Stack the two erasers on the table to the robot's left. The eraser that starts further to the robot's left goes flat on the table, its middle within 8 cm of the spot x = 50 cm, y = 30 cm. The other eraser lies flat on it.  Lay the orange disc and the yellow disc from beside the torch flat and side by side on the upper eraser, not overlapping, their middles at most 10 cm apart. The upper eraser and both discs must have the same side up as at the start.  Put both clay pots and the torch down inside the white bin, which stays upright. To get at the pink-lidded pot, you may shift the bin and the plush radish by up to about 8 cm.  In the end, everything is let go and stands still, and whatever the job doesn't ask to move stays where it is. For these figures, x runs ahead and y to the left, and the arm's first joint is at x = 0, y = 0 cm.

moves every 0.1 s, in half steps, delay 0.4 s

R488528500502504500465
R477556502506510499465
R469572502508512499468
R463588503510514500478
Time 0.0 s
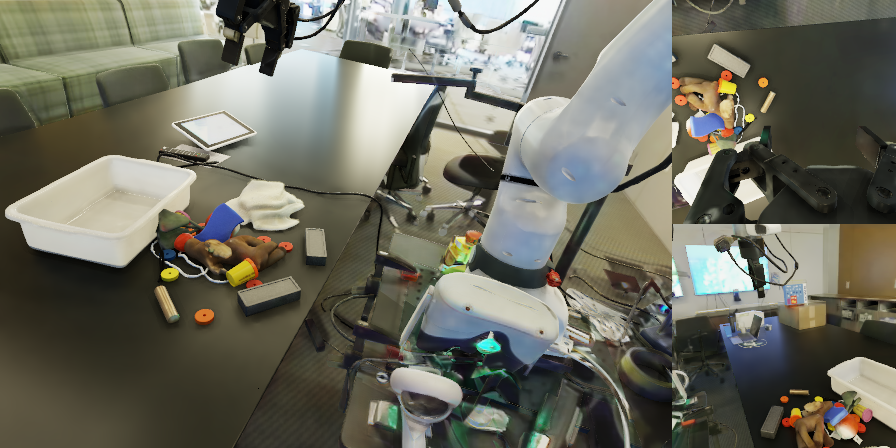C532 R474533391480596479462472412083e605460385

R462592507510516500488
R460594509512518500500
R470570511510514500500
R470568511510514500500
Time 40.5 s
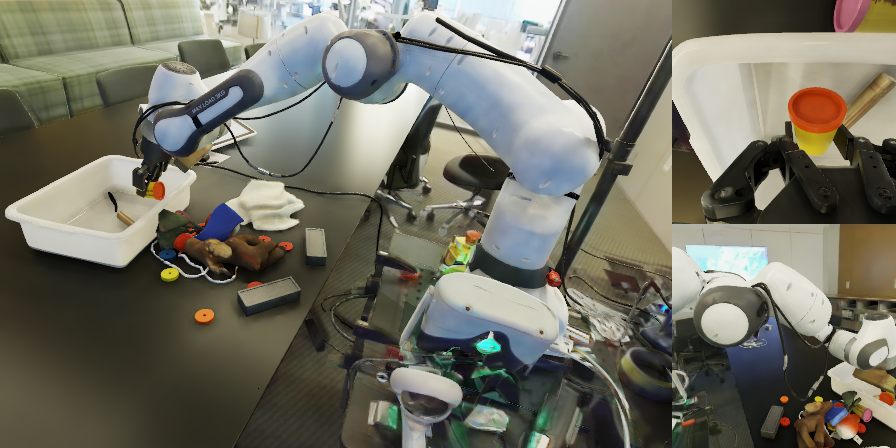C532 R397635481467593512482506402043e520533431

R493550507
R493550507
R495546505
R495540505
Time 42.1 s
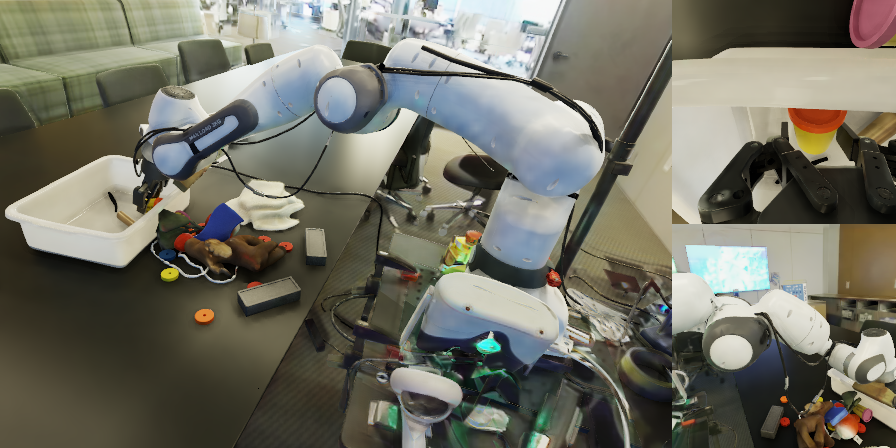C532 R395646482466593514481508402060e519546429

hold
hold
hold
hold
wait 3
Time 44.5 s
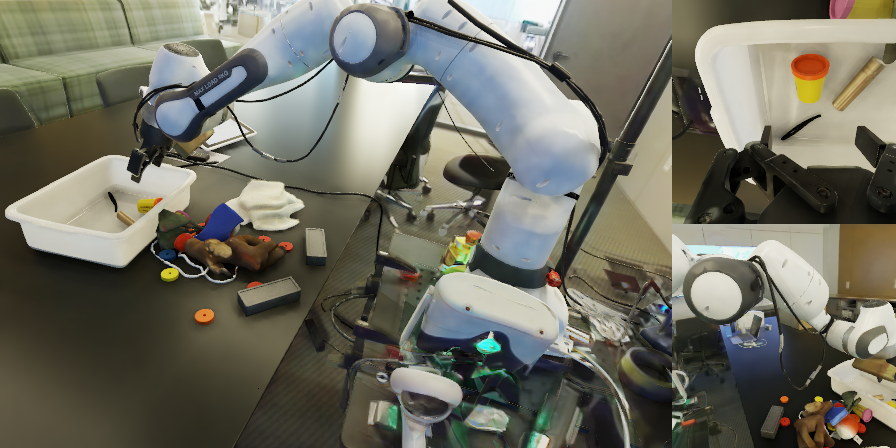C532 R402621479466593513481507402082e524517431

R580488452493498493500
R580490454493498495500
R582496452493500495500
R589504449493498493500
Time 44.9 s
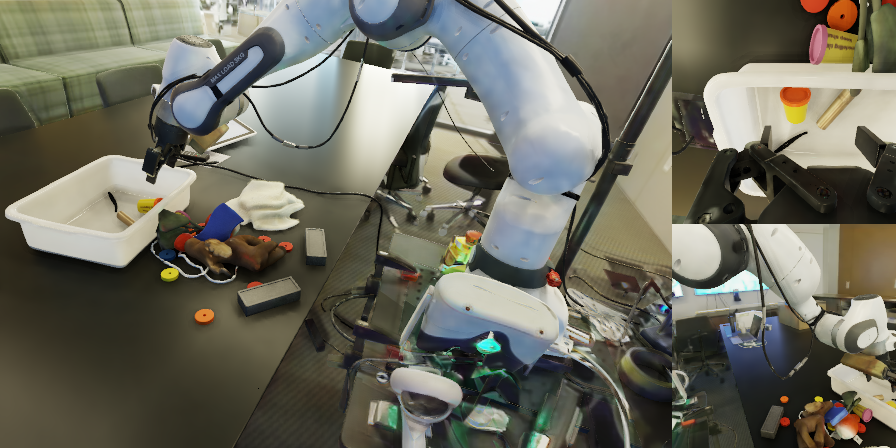C532 R412620473470595510482505402082e528506430

R568502460495498495500
R546524470495498495500
R526546480495498495500
R512558488494498497500
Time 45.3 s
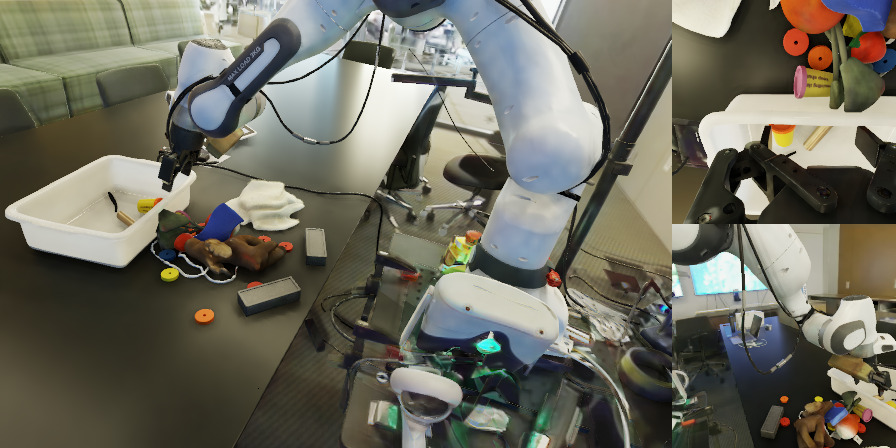C532 R423621467473596507483502402082e532498429

R482556499
R456550508
R440534515
R427520519
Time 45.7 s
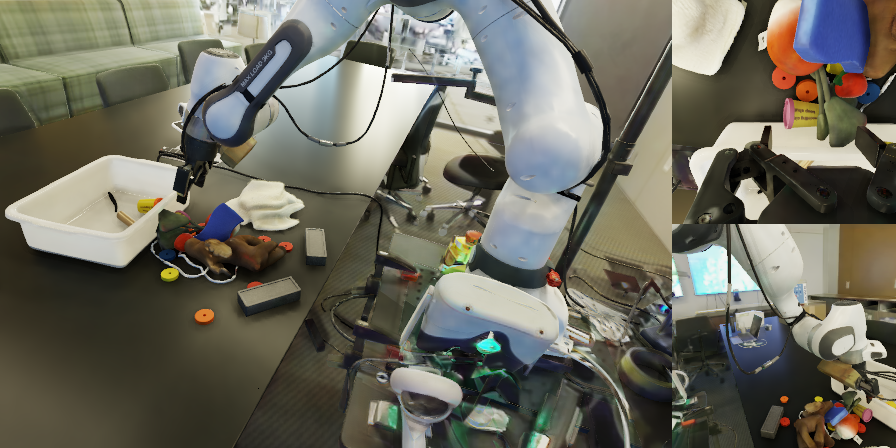C532 R431627462477597504483500401082e534496429

R427512519
R432508516
R446508515
R453508514
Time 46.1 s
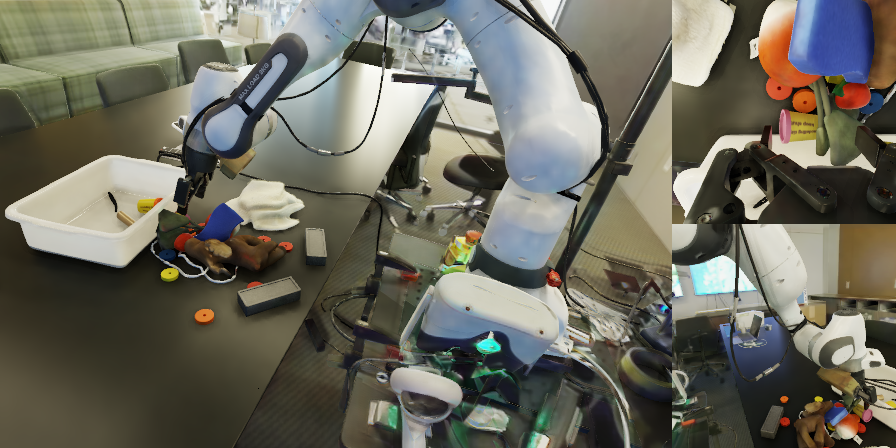C532 R427632462476597503483499402082e531501431

R457508512
R459506513
R464506510
R464506510
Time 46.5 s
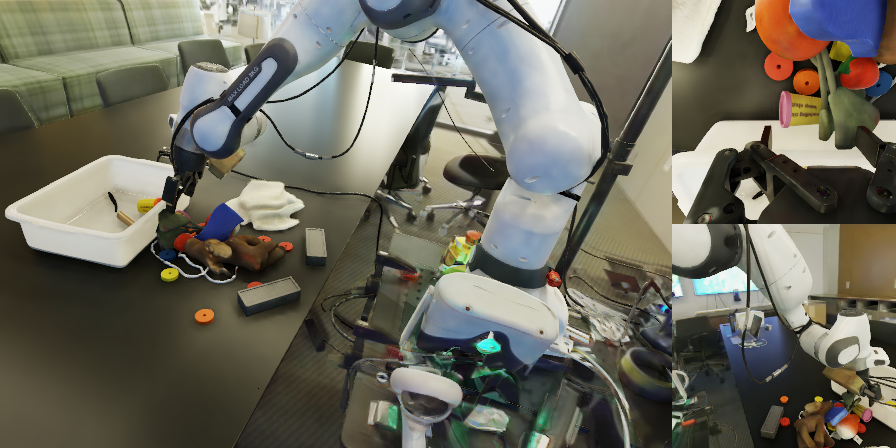C532 R422632463475597503483499402082e529504431

R463506512
R461506511
R464506510
R470506509
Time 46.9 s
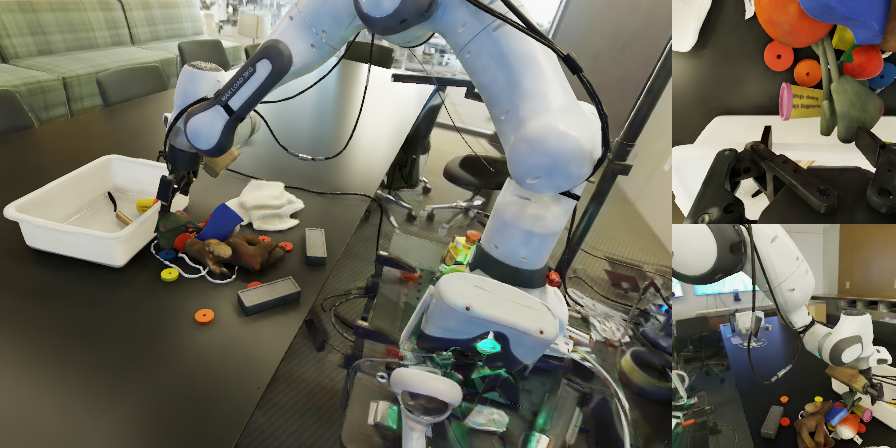C532 R419632464475597503483499402082e528507431

R474506507
R478506508
R480506509
R480506507
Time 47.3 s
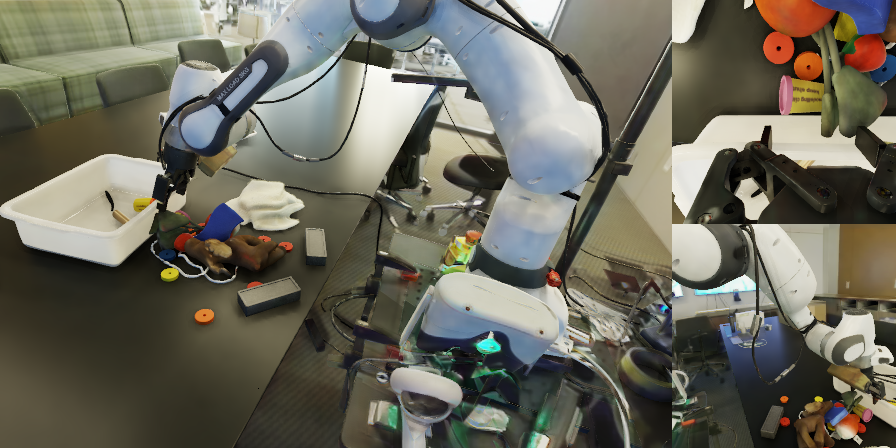C532 R417632464475597503483499402082e527508431

R480504509
R480500509
R484494509
R490492508
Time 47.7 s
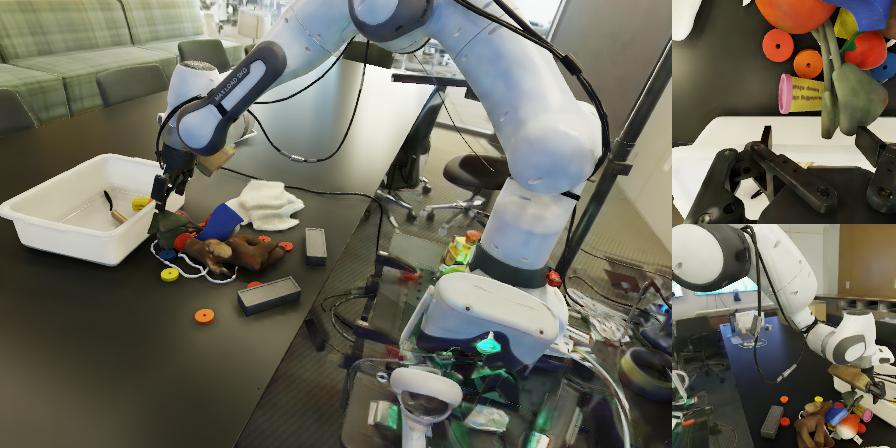C532 R417633464476597503483498402082e526510430

R497492506
R501494504
R504496501
R504498499
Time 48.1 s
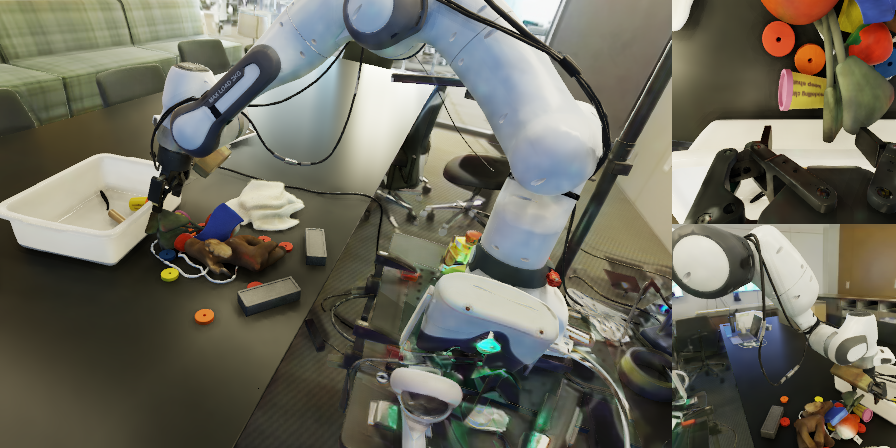C532 R414634465476597503484499401082e525512430

R504498499
R504498499
R504498499
R504498499
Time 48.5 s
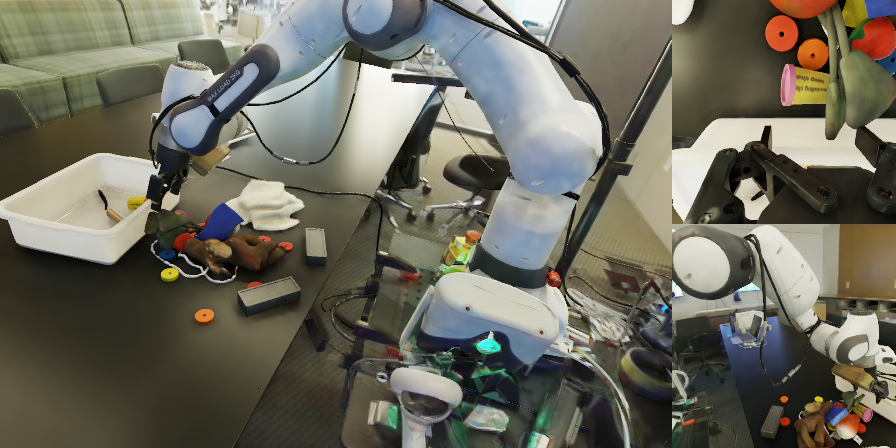C532 R414633465476597503484499401082e525511430

R504498499
R504498499
R504498499
R504498499
R504498499
R504498499
R504498499
R504498499
R525502495
R546508492500502500500
R554522492502504502500
R552534493501506504500
R536528494501504504500
R515532495501504504500
R496532497501504504500
R486528499501502504500
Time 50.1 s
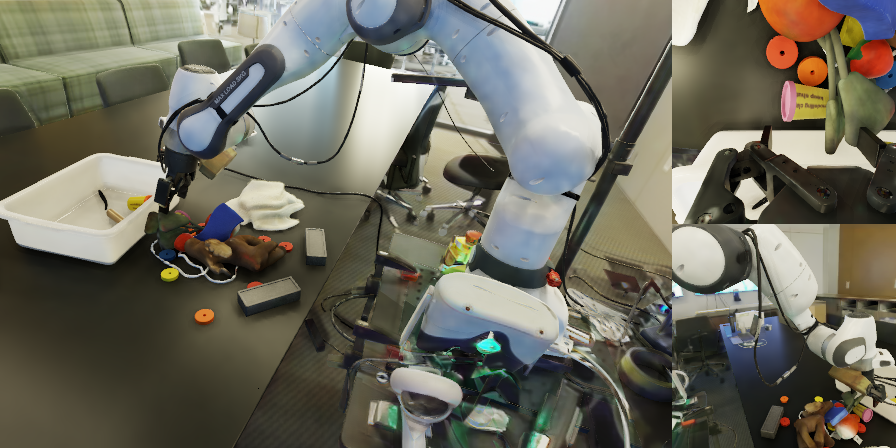C532 R420636465477597503483499401082e526509431

R482522501503502507500
R480518500503502507500
R480516500503502507500
R482514501503502505500
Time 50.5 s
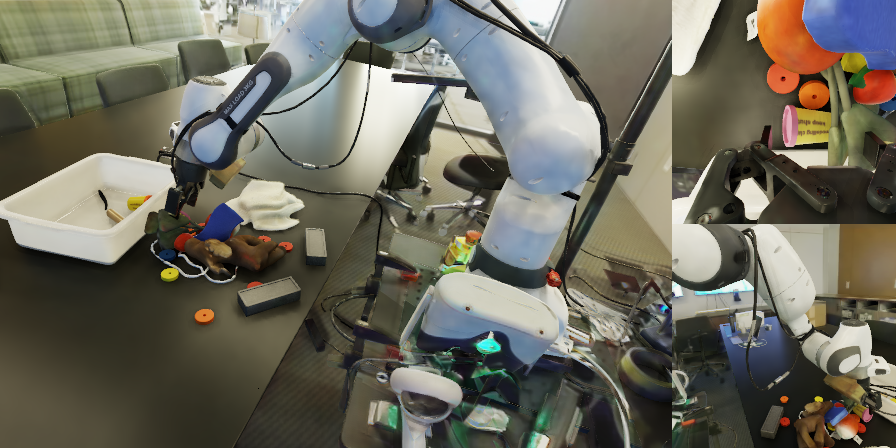C532 R424640464477597503483499402082e527509431

R482514501
R482514501
R482522501
R481526503
